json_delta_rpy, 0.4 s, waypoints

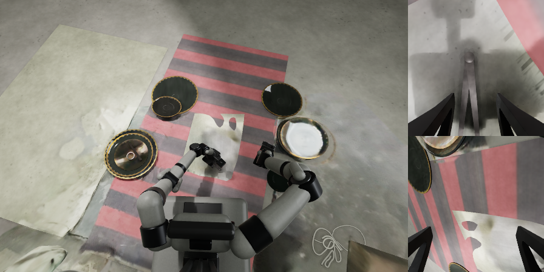R 426 -329 243, 56 -26 -79, -71 34 -62, 87. L 417 -65 34, -28 -28 -92, -72 69 1, 43. Camera -25 -8 1389, 43 1 -90, 3 -100 0

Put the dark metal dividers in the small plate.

{"right": {"position": {"x": -0.1, "y": 0.0, "z": -1.0}, "rotation": {"roll": -0.1, "pitch": 0.1, "yaw": 0.1}, "grip": 0.98}, "left": {"position": {"x": 3.8, "y": -7.2, "z": -17.2}, "rotation": {"roll": -0.6, "pitch": -0.5, "yaw": -0.5}, "grip": 0.00}}
